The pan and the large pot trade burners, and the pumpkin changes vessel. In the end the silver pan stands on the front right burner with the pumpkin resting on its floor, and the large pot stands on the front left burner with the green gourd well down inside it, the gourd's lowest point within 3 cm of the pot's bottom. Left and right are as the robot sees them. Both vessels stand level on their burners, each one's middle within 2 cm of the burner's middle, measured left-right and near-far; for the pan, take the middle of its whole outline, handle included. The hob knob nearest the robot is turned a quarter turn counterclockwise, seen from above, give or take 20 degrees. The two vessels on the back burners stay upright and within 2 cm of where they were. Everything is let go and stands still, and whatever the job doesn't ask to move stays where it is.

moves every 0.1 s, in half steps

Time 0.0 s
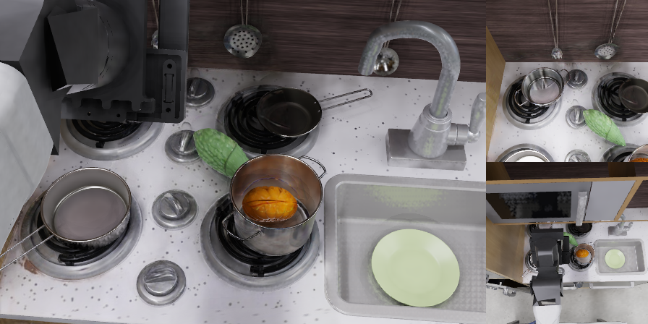C552 R474596341504567574600501494075

R504508498500506502474
R508514495498512504475
R517530490499524510488
R525550486495536515509
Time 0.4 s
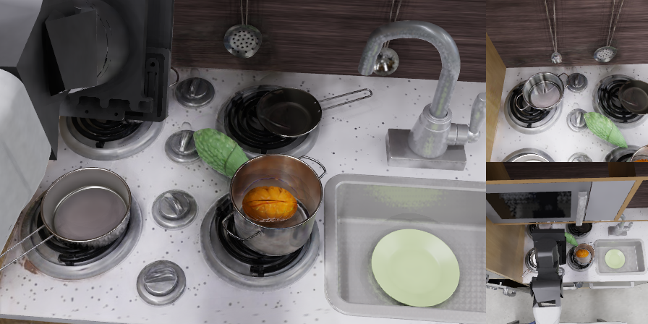C552 R474595341504566575600503491053

R536574480492554521500
R548586479488568525500
R553586483489578529500
R555578485491584531500
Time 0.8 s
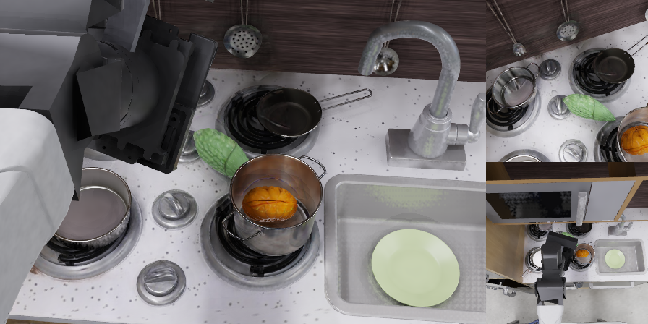C552 R479604338518570569591515461048

R553572491491588533500
R552574495489590533500
R548574497485590536500
R546572495483590536500
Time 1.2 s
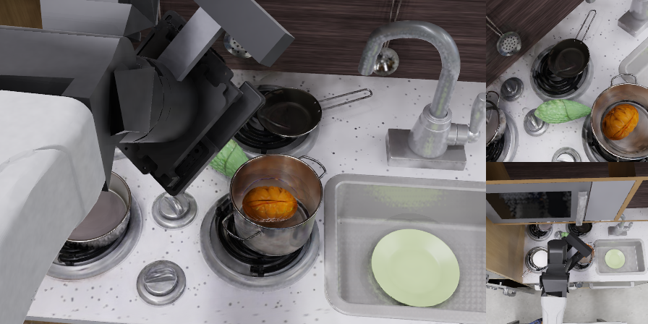C552 R486610340532574559565528429048

R544556494483590536500
R542540496483590536500
R538532496483588534500
R533534493481586534500
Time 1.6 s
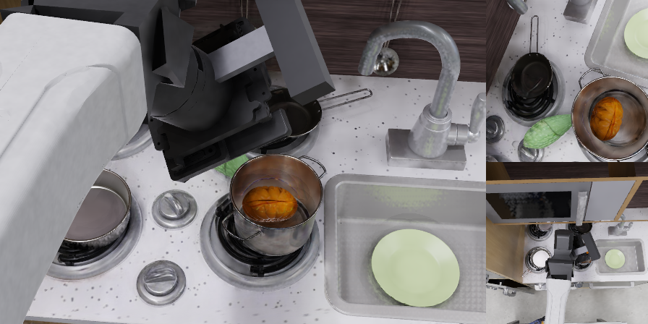C552 R492612344539581543526535410048

R526538483479576530500
R524540476478566526500
R517538470480550520500
R513536471479538514500
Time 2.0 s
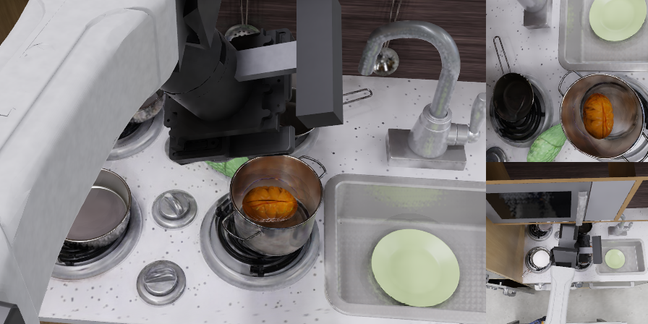C552 R494613346539587530495535406048

R509534471481524510500
R508532475482516506500
R506532475482510504500
R506532477482508502500
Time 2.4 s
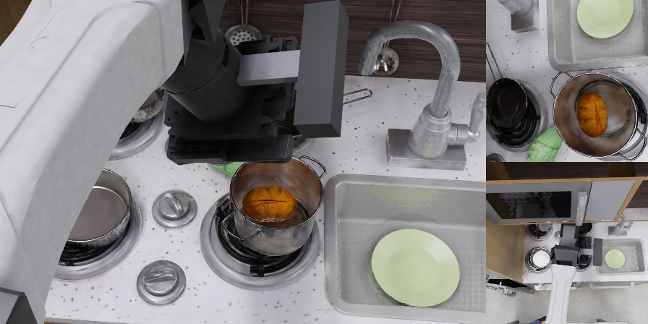C552 R495613345539588528489534407048

R506530477482506502500
R506530477482506502500
R506526481484504502500
R505516485490504501500
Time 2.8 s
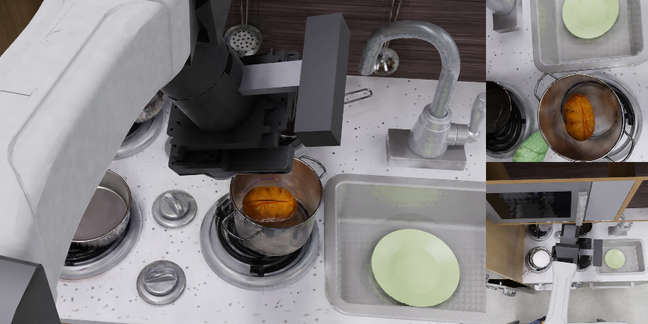C552 R495617343538590521487528405048

R503506492
hold
hold
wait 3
R510506501498494500500
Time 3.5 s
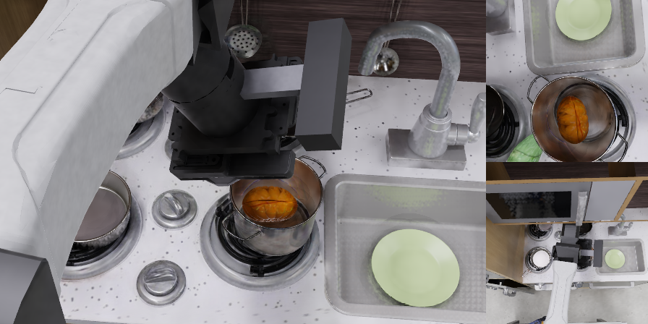C552 R495617342538590519486526404048

R520512502496488500500
R538530502488478503500
R551546505482464506500
R544558514484462506500
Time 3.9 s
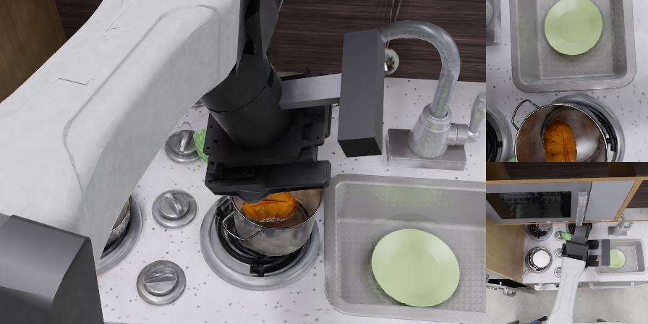C552 R503622339537592512489517402048

R532558523491460507500
R511552531500468504500
R499554532504474504500
R493556529506482503500
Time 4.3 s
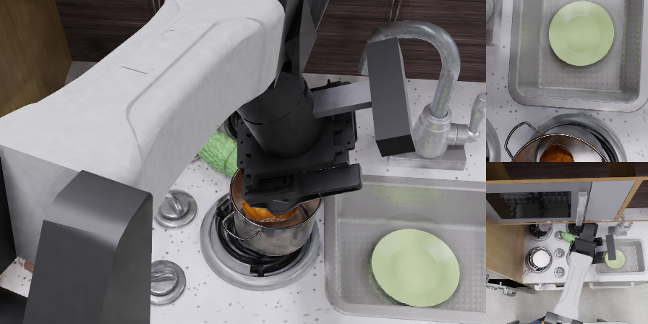C552 R508629341536593512499513401048

R490558523505486506500
R488556521505488506500
R488550521505488506500
R488538517505490506500
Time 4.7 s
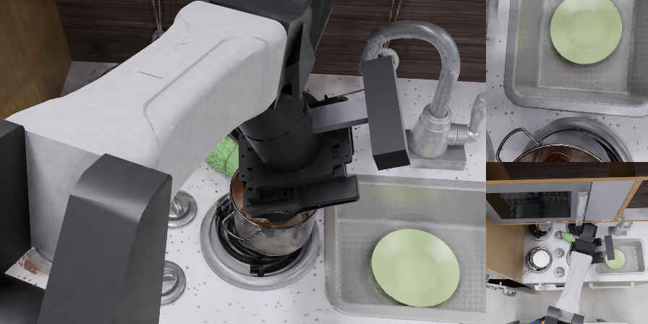C552 R508635342535593513501513401048

R487528515504490504500
R487522513504490504500
R487522509503490506500
R485522508503490506500
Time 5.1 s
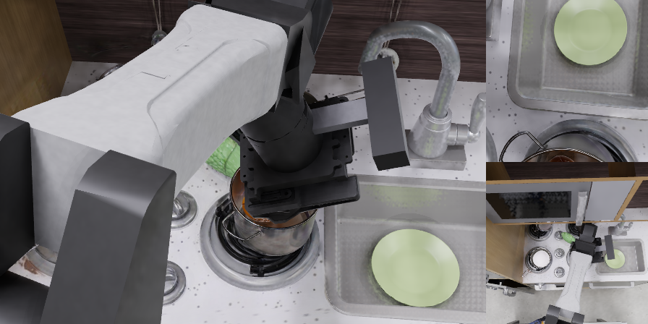C552 R508635343535592514501514401048

R485522508501490506500
R486518505500492504474
R493510507500494504474
R496504504502496502486
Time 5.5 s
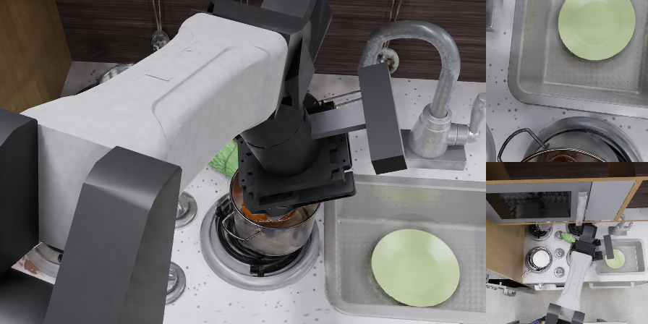C552 R507637344533593516504515401030

R496504500500498502493
R496504498500500500493
R498504498500502500493
R498486496
R497470492
R497442488
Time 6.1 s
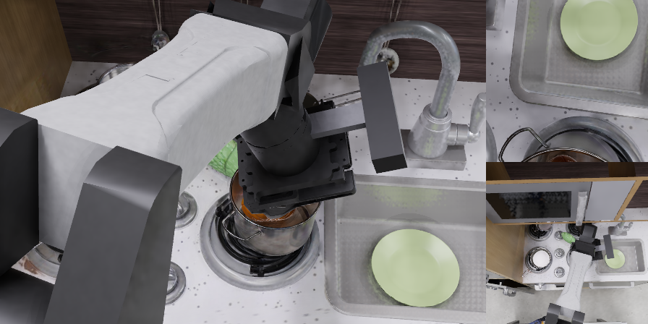C552 R507637344533593516505515401030

R498414484502502500490
R498390480510502497490
R502376480519502492504
R500386478519500490500
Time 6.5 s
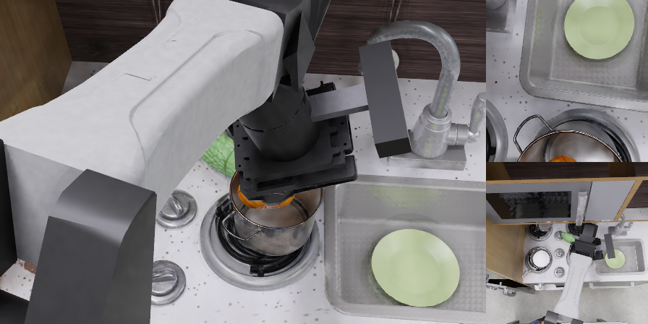C552 R506629343533592519505519402029

R502402480517502490500
R504432483509502493500
R505450485506502495500
R505456485
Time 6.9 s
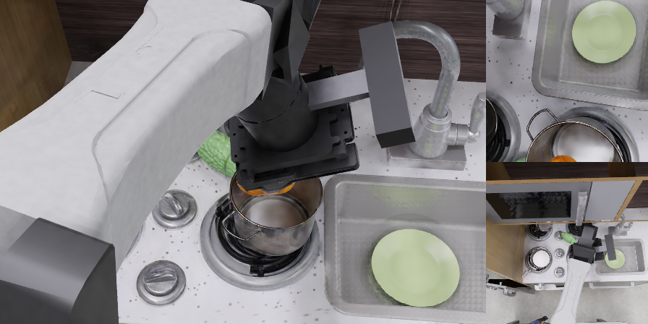C552 R506624342535591523506522403029

R505456487
R505456487
R505456487504504498500
R505458489504502498500
R505466493
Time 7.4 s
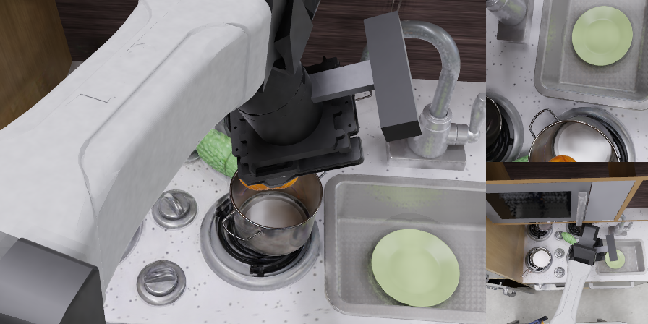C552 R506619341536590525506524403029

R502484496
R500500496
R498508498
R500508500
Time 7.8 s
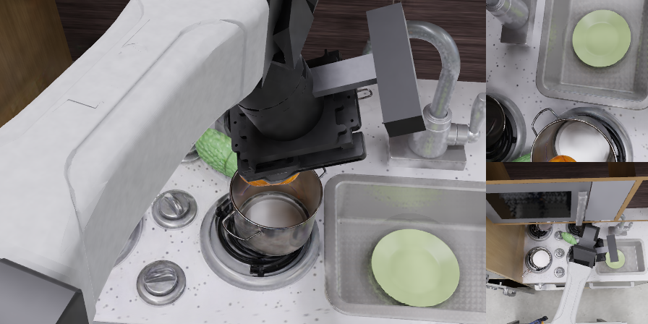C552 R506617341536590525506524403029

R500506502
R500506502
R500506502
R500506502
R500506502
R500506502
R500506502
R482504504
R462504506498498500500
R424504505496494500500
R388502505494492501500
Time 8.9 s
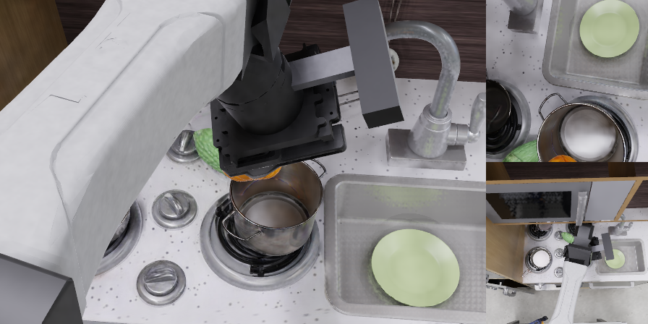C552 R499617343534590526510524404029

R367506499490494501500
R362508491490498501500
R370516489490500499500
R374524490490502499500
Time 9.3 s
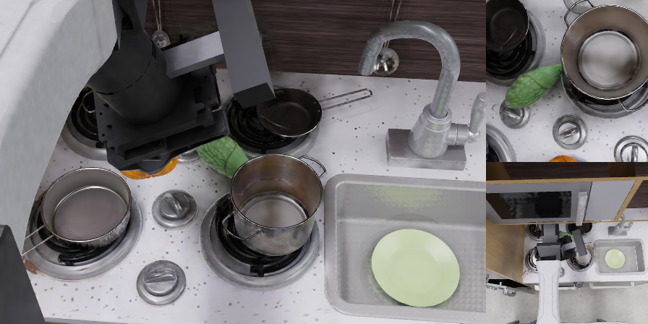C552 R475618344529592526521521404029

R387540493490502497500
R397556498488504497500
R432570501491506495500
R460578500493510495500
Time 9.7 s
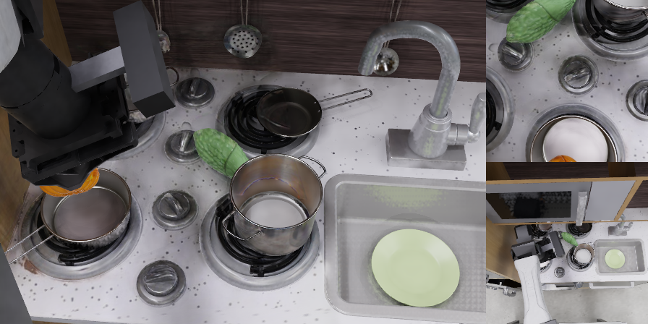C552 R457626343526594522526515405029

R490576499497510494500
R503572508501510494500
R506558516506510495500
R506548520510508495500
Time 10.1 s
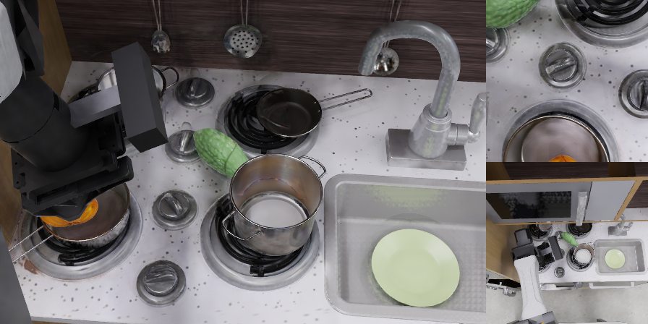C552 R456634341527595518524511404029

R506534520510508495500
R506524516508506495500
R506516516506506495500
R505516512506506495500
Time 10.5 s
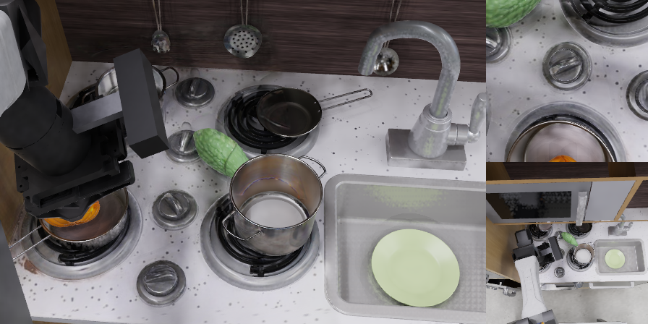C552 R456636342527594520524514404029

R507516509504506496500
R507516507504506496500
R507514505502506496500
R504510502
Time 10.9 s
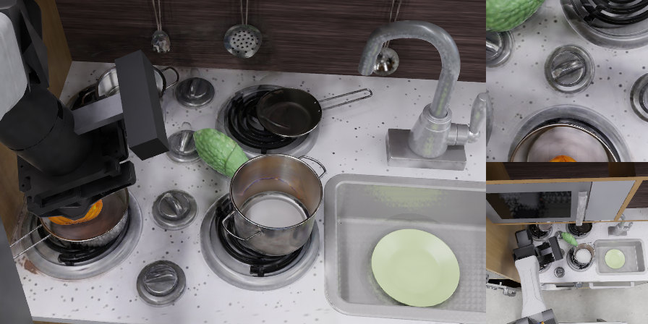C552 R456637343528594521522515404029

R502510502
R502510500
R502510498
R502510498
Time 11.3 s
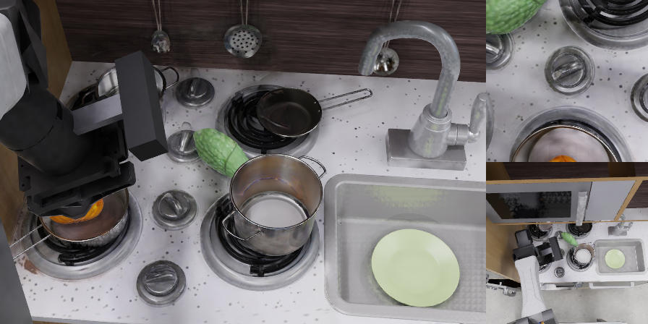C552 R456637343529593522521516404029

R502508498
R502508498
R502508498
R502508498
R502508498
R502508498
R502508498498500498526
R502506498498500498526
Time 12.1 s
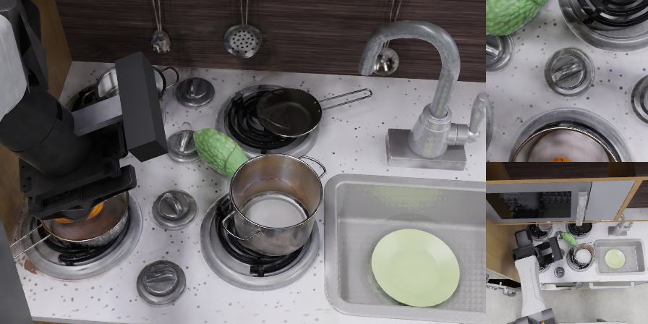C552 R457639343530593521521515403048

R500482498498498500517
R496446500
R501408506504490502500
R507378507502480500500
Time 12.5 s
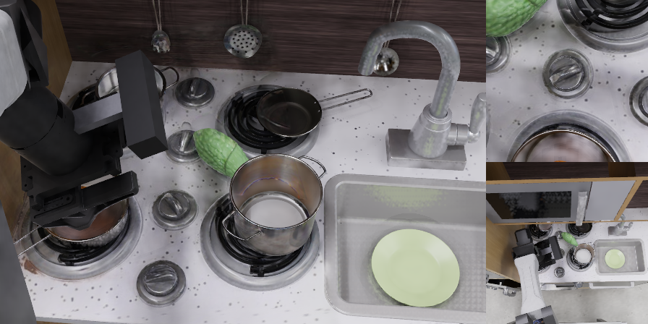C552 R457636344531593520522514403055

R525396510499454492500
R542430502493430487500
R560464494486410479500
R561468506486396479500
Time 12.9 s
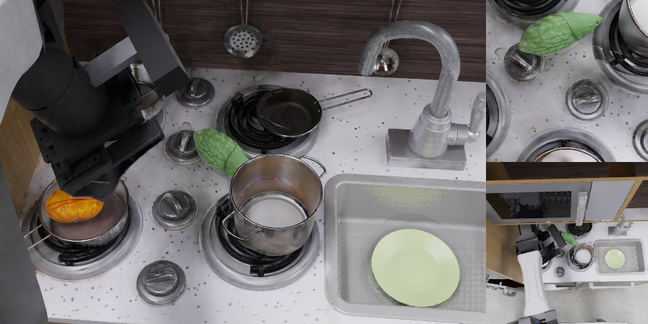C552 R464630346531592524549507413055

R554470519490386483500
R549472527490380485500
R548474533489378487500
R546478536487378487500
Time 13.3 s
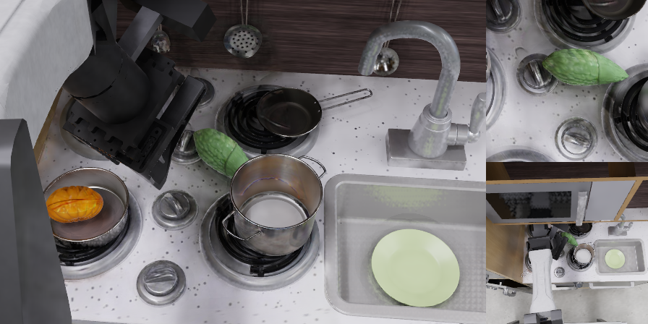C552 R473630348526592529581495442055

R546478540485378487500
R546472542485378489500
R546470542485378489500
R548470535481378488500
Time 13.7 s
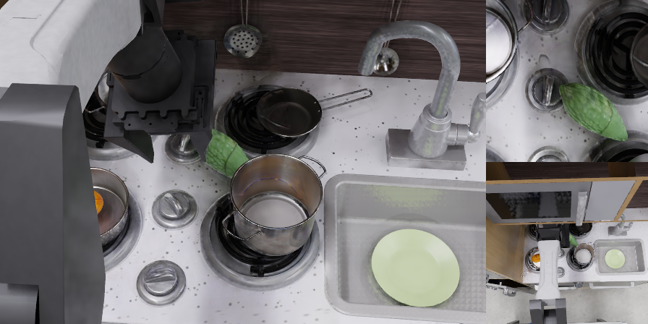C552 R483631355516594530599484498055

R544476522477382488500
R541478512473388489500
R535478505473402491500
R528478501477416494500
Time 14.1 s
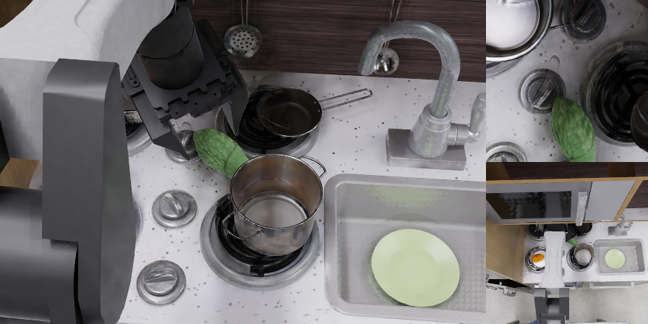C552 R490632359511596526589479541055

R518476496484436498500
R509474493488452501500
R501474494492468505500
R496472496497478506500
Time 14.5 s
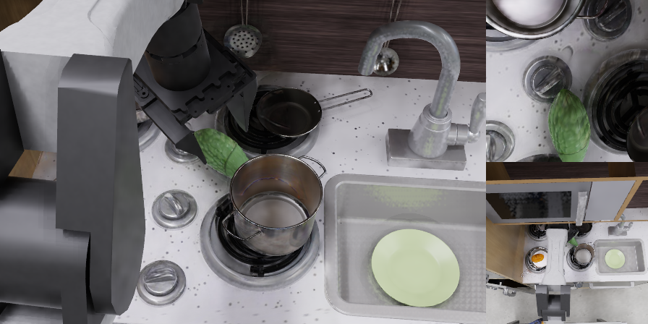C552 R494632359509597520575480563055

R494474497499486508500
R494474497499488508500
R494474497499490508500
R494476497499494506500
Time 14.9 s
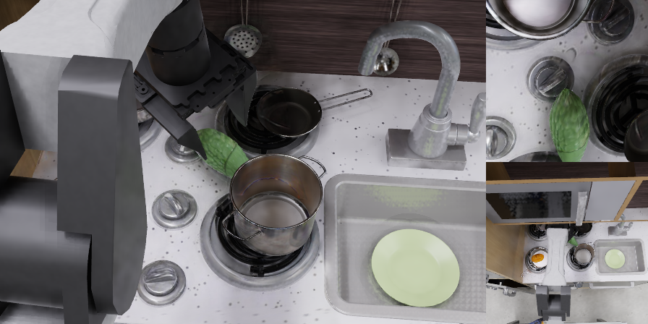C552 R493630360506598521573481566055

R495486494499496506500
R495494494
R498498496
hold
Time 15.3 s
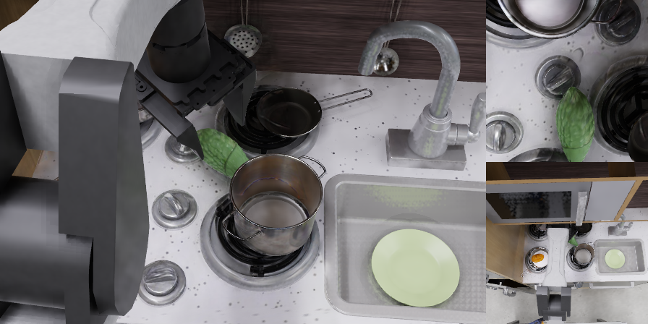C552 R493629358503598519572484567055

hold
R502498504
R502498504
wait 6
R500510516502500496500
R499522528499500492500
R496542545499498488500
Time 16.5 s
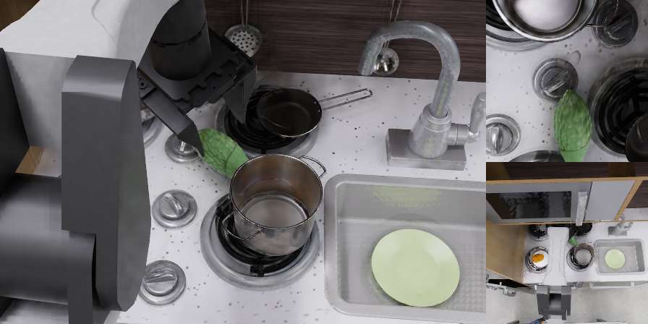C552 R493630360504598519572484567055

R497560555497498486500
R494568543497498486500
R495566533499498488500
R500552520503500490500
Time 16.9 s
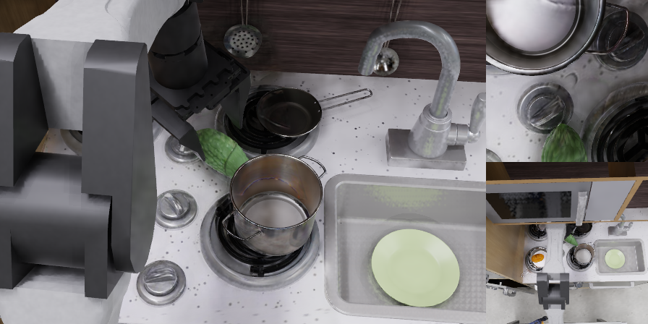C552 R492639366507598517570483569055

R503548512503502492500
R500552504499502494500
R500552500497502494500
R498542498497502494500
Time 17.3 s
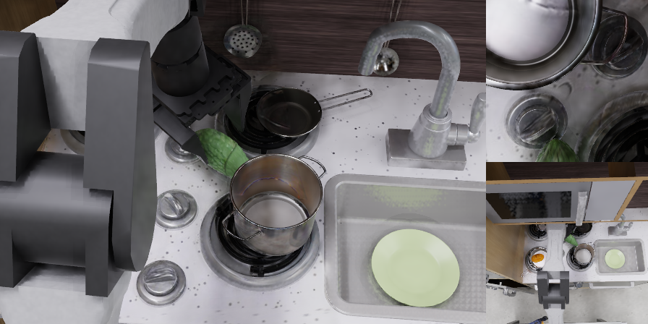C552 R493643367507598519570481569055

R498536496497502494500
R497528494497502494500
R497526494495502494500
R497524492495502494500
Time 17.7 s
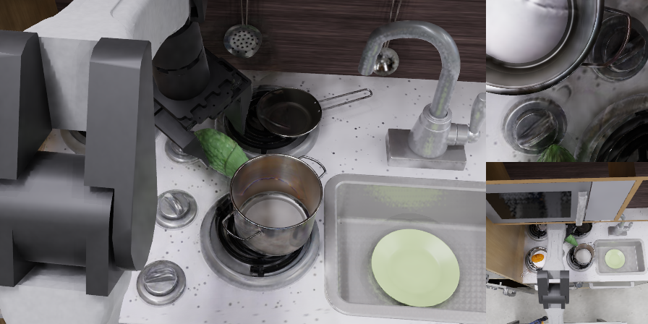C552 R493644368508598519570481569055

R497524492496502496500
R497522492496502496473
R495516494496500498473
R498508498498500498485
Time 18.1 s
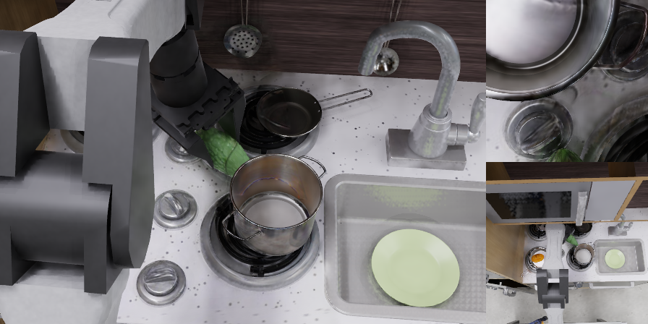C552 R493646367510598518570480569036

R500506498500500500492
R500506498500500500492
R500506498498500502492
R498486498
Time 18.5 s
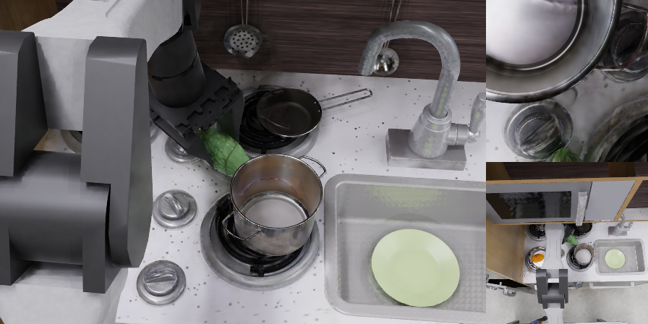C552 R493646367511598518570480569036

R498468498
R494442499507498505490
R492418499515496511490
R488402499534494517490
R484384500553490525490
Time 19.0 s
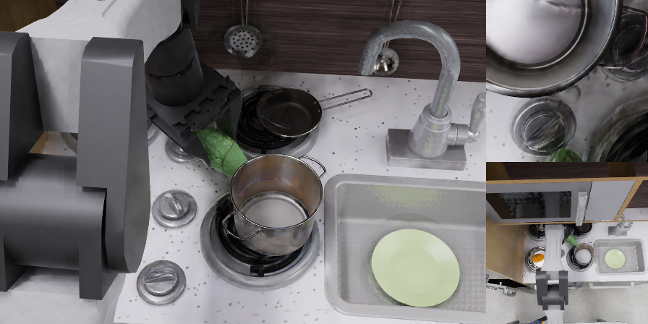C552 R491644365508598521570480568035

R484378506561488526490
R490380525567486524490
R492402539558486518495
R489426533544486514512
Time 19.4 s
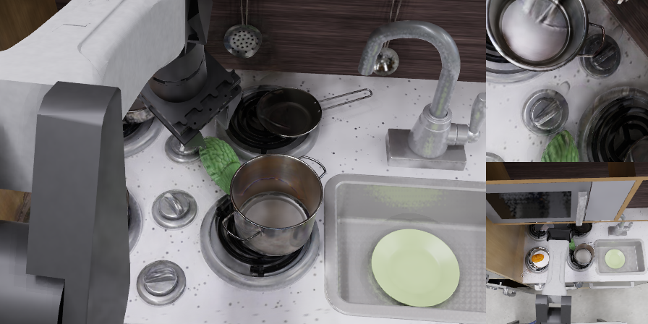C552 R490634364498590543572472564028

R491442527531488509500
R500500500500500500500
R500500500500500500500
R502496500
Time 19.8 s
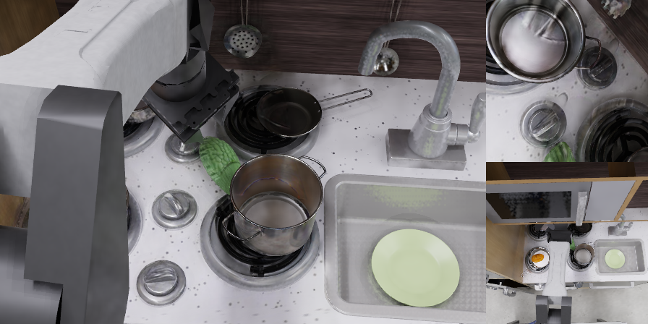C552 R489634366495589545572472563027

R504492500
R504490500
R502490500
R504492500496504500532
